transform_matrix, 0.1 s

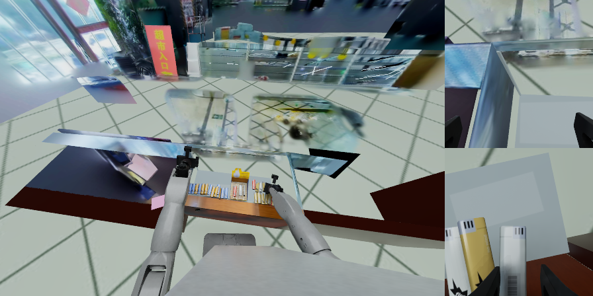R 470 -292 41, 40 -14 -91, -32 -95 0, 32. L 596 293 277, 79 9 -61, -2 -99 -17, 89. Base. Camera 160 60 1003, 58 1 -81, 1 -100 -1
right matrix: 0.858 -0.322 0.400 0.470 -0.290 -0.947 -0.140 -0.292 0.424 0.004 -0.906 0.041; gripper: 0.032
left matrix: 0.618 -0.021 0.786 0.596 -0.143 -0.986 0.086 0.293 0.773 -0.166 -0.612 0.277; gripper: 0.089
base: 0.000 0.000 0.000

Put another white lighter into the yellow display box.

right matrix: 0.857 -0.322 0.402 0.472 -0.290 -0.947 -0.142 -0.288 0.426 0.005 -0.905 0.039; gripper: 0.033
left matrix: 0.617 -0.021 0.786 0.596 -0.143 -0.986 0.086 0.293 0.774 -0.166 -0.612 0.277
